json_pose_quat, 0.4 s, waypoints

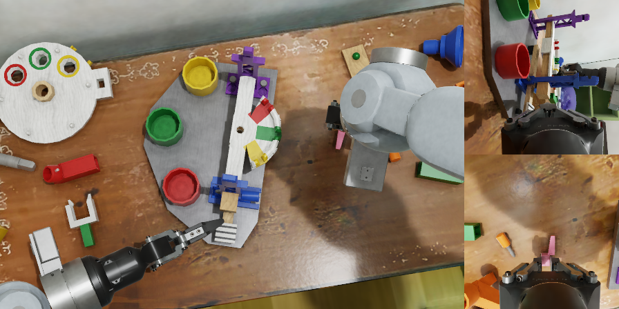R 553 -173 22, 23 -6 -97, 19 98 -2, 14. L 393 30 72, 44 -86 -25, 6 -25 97, 0. Camera 308 -7 864, 23 2 -97, 0 -100 -2
{"right": {"position": [0.553, -0.173, 0.022], "rotation": [0.116, 0.093, 0.989, -0.019], "gripper": 0.014}, "left": {"position": [0.393, 0.030, 0.072], "rotation": [0.590, 0.775, 0.162, 0.160], "gripper": 0.000}}

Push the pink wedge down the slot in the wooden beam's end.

{"right": {"position": [0.546, -0.168, 0.021], "rotation": [0.110, 0.239, 0.964, -0.032], "gripper": 0.000}}
